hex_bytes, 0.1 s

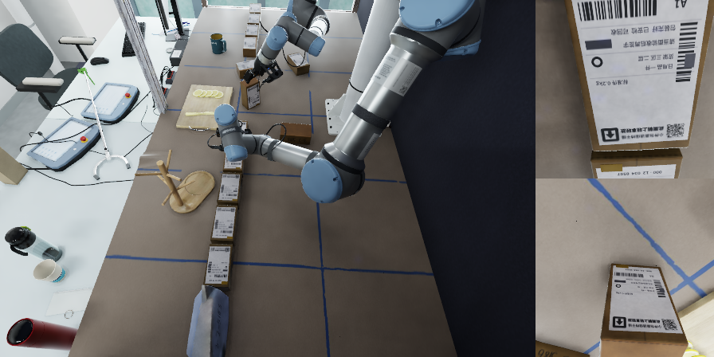R -57 829 1173, -34 87 37, -74 0 -67, 88. L -132 922 864, 2 88 48, -100 0 4, 87. Camera 1003, 1 82 57, 100 -1 0

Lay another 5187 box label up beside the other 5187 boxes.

80F8027FA8027C6801001800800800800800800000
